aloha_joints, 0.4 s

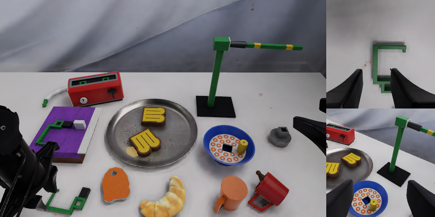R joints -25 54 -24 81 58 -111, 266 -250 244, 82 48 -32, 53 -84 9, 60. L joints -18 87 -42 -1 49 -93, 222 240 62, 1 0 -100, 98 -18 1, 31. Camera 17 -5 497, 73 0 -68, -1 -100 -1
[-0.311, 1.521, -0.725, -0.023, 0.855, -1.619, 0.31, -0.440, 0.937, -0.421, 1.418, 1.005, -1.943, 0.60]

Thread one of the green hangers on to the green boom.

[-0.313, 1.539, -0.706, -0.023, 0.817, -1.620, 0.25, -0.440, 0.937, -0.421, 1.418, 1.005, -1.943, 0.62]
